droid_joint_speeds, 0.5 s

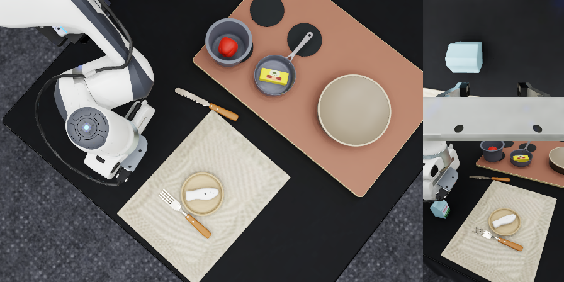R joints -7 10 -16 -145 6 154 9, 421 -185 108, -1 0 -100, -14 99 0, 65. Camera 625 -98 880, -6 6 -100, 77 64 -1

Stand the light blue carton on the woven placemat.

[-0.08, 0.01, -0.05, 0.01, 0.02, 0.00, -0.12, 0.17]
